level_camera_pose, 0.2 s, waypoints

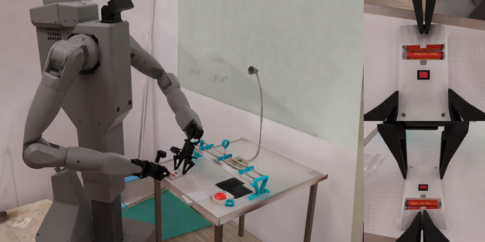R -70 922 1759, 64 47 61, 69 -1 -72, 3. L -9 931 1815, -37 86 -35, -69 0 73, 55. Camera 950, 0 34 94, 100 0 0
R483730690564547561569499428003 L498733704463586465431500573055

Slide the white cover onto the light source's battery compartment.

R483731690564547561569499428003 L498733704463586465432500573046
